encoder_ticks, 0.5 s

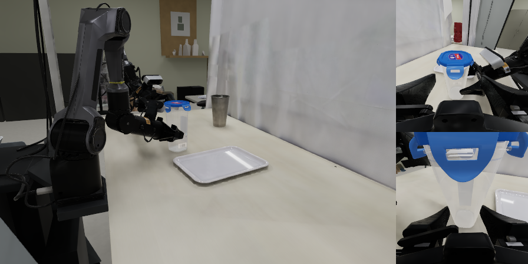R joints 57 115 -21 30 -68 -2, 276 -46 68, 81 45 -38, 48 -88 -1, 65. L joints -23 105 -27 49 -64 -13, 266 17 146, 37 -89 -26, -93 -38 -1, 99. Camera 48 -833 323, 36 88 -29, 93 -38 0
2692,3362,1805,2386,1279,2026,65,1781,3243,1740,2604,1319,1896,99

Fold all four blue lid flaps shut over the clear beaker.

2690,3365,1800,2384,1279,2025,56,1762,3236,1724,2575,1343,1884,99
